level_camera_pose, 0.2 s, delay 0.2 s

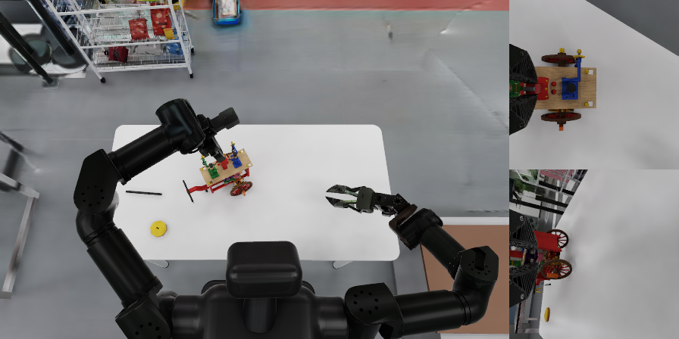R 260 1194 380, -81 49 30, -26 15 -95, 17. L -128 1069 487, 23 97 12, 45 1 -89, 12. Camera 1346, -1 93 37, 100 1 0
R565798345419549530474515405017 L468767372523597512545501411012

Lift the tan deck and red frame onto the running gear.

L468768372523597512544500410025
